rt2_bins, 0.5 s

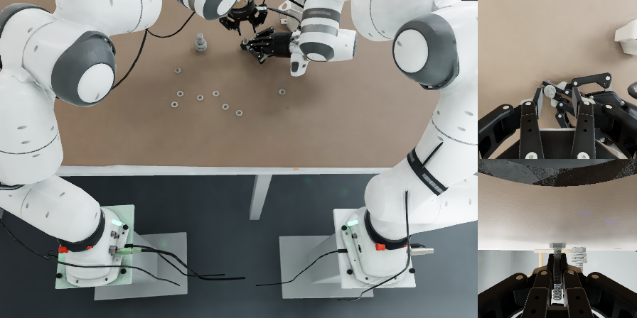R 558 -33 25, 33 85 -42, -93 36 -1, 10. L 563 -36 88, 16 -17 -97, 6 -98 19, 42. Camera -219 6 985, 37 -2 -93, 0 -100 2

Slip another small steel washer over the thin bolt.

0 128 128 128 128 128 128 255 77 155 119 141 139 128 132
